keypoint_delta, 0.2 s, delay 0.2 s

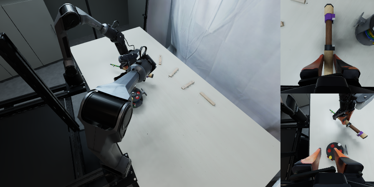R -56 501 468, -36 83 43, 89 17 43, 35. L -50 631 686, 34 92 -20, -43 -4 -90, 26. Camera 688, 1 79 61, 100 -1 0

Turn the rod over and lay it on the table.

R497525507523527452500513473 L491536507495509531477505482
